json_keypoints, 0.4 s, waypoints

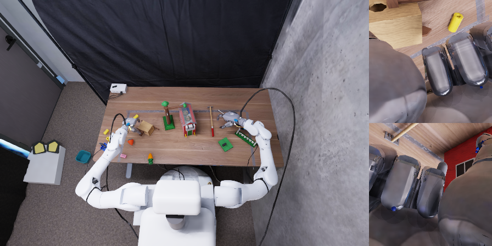R 551 -272 168, 0 36 -93, -96 -24 -10, 50, tips -62 -132 236, -59 -194 236, -28 -145 135, -6 -146 132, 13 -153 122. L 534 350 124, 0 -4 -100, 96 28 -1, 86, tips -82 120 218, -86 222 217, -37 152 123, -16 154 121, 3 162 113. Camera -103 -32 1455, 46 2 -89, 1 -100 -2
{"right": {"points": [550.5, -315.5, 279.5, 585.0, -263.1, 171.3, 517.1, -280.3, 164.2], "thumb": [-62.4, -132.1, 235.7], "index": [-59.3, -193.6, 236.3], "middle": [-27.8, -145.1, 135.2], "ring": [-6.3, -146.4, 131.6], "little": [12.8, -152.7, 122.5]}, "left": {"points": [534.1, 354.0, 244.3, 584.5, 364.5, 123.8, 483.2, 335.0, 125.1], "thumb": [-81.7, 119.9, 218.3], "index": [-85.7, 222.0, 217.3], "middle": [-36.6, 151.7, 123.2], "ring": [-15.9, 154.3, 121.5], "little": [3.3, 161.7, 113.4]}}

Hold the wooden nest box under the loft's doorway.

{"right": {"points": [550.5, -315.5, 279.5, 586.2, -262.8, 171.5, 516.0, -280.6, 164.1], "thumb": [-62.4, -132.2, 235.7], "index": [-59.3, -193.4, 236.3]}, "left": {"points": [502.0, 364.1, 242.7, 544.6, 388.6, 122.5, 470.7, 322.2, 123.8], "thumb": [-80.7, 122.8, 218.8], "index": [-84.2, 218.7, 218.2]}}
